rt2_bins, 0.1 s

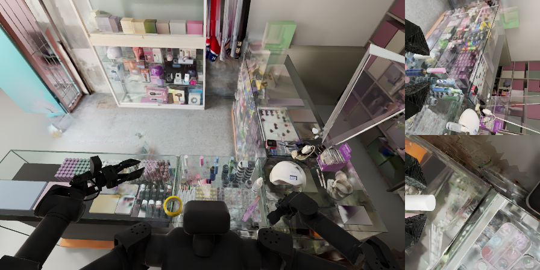R 257 -439 17, 12 -18 -98, 81 58 0, 38. L 337 302 346, 61 -71 -34, -76 -65 0, 39. Camera -108 -3 1114, 64 3 -77, 4 -100 0

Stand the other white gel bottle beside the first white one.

0 128 128 128 128 127 128 255 128 128 128 128 128 128 148
